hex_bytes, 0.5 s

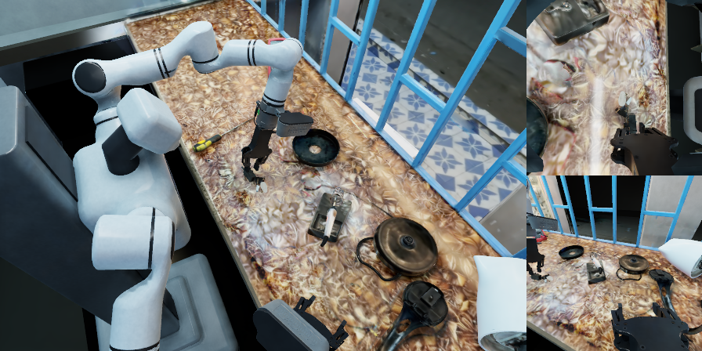R 112 616 149, 53 60 60, 76 -2 -65, 62. L -33 715 574, -27 93 -24, -82 -36 -45, 27. Camera 754, 0 80 60, 100 0 0

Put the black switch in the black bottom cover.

8008008008008008000007F88028B3800800800911
